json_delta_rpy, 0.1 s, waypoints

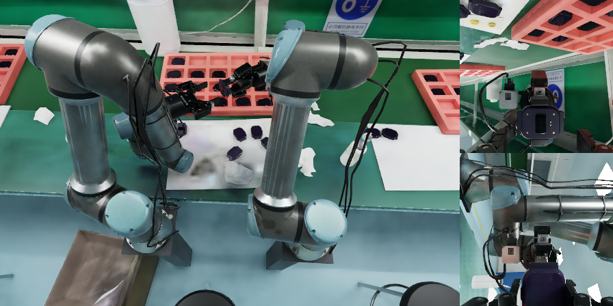R 442 28 215, -56 82 12, 7 -10 99, 47. L 413 70 226, 57 -82 -12, 82 57 0, 74. Camera -185 -14 930, 47 2 -88, 4 -100 0

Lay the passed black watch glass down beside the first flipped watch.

{"right": {"position": {"x": -0.9, "y": -0.5, "z": -0.1}, "rotation": {"roll": -0.3, "pitch": 0.0, "yaw": -0.2}, "grip": 0.08}, "left": {"position": {"x": 7.9, "y": -11.2, "z": -2.8}, "rotation": {"roll": 0.3, "pitch": 0.3, "yaw": -0.5}}}
